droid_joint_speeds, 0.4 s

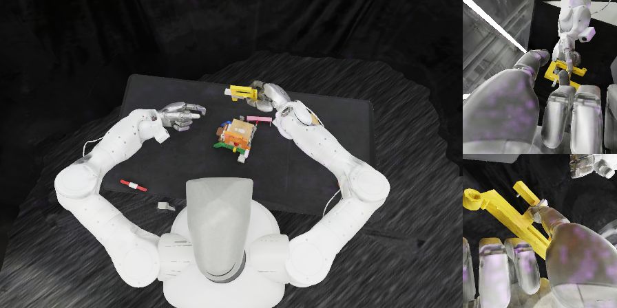R joints 83 -48 -4 87 -52 -14 -3, 578 -73 312, 20 83 -52, -98 18 -9, 9, tips -39 -87 194, -40 -102 194, -24 -78 98, -3 -82 92, 18 -87 80. L joints 102 -51 -36 82 18 37 2, 485 100 333, -30 -92 24, 60 -37 -71, 30, tips -45 74 197, -44 111 197, -25 75 101, -5 78 96, 15 80 86. Camera 42 -27 1288, 30 1 -96, 2 -100 -1

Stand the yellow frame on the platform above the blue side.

[-0.13, 0.04, -0.01, -0.07, 0.03, -0.14, 0.06, 1.00, 0.000, 0.000, 0.000, 0.000, 0.000, 0.000, 0.000, 0.000, 0.000, 0.000, 0.000, 0.000, 0.000, 0.000, 0.000, 0.00, 0.00, 0.00, 0.00, 0.00, 0.00, 0.00, 0.66, 0.000, 0.000, 0.000, 0.000, 0.000, 0.000, 0.000, 0.000, 0.000, 0.000, 0.000, 0.000, 0.000, 0.000, 0.000]
